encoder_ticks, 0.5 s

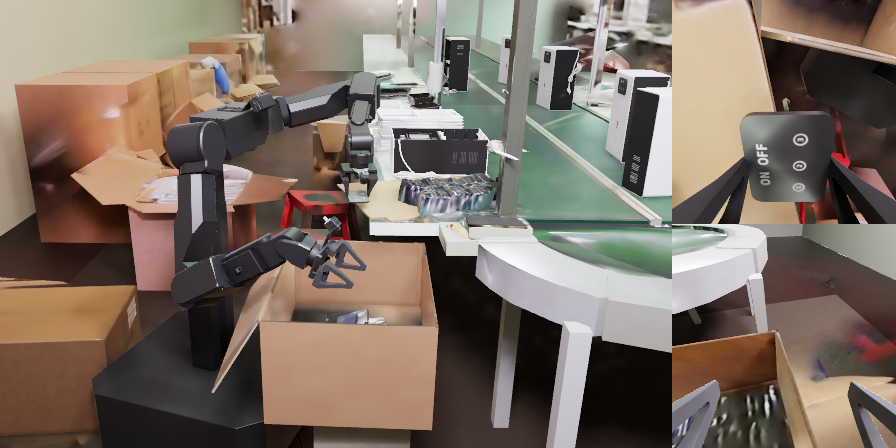R joints -10 20 -13 -108 -24 7 52, 488 -346 25, 94 2 -34, 2 -100 1, 99. L joints 103 -44 -113 123 95 15 -78, 323 174 46, -6 8 -99, -88 -47 1, 61. Camera 902 -1604 631, -32 88 -34, 94 34 0
1934,2278,1896,814,1779,2123,2638,99,3218,1549,763,3452,3131,2216,1156,61

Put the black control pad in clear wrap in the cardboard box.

1934,2278,1896,814,1779,2123,2638,99,3210,1937,797,3356,3258,2393,1169,46
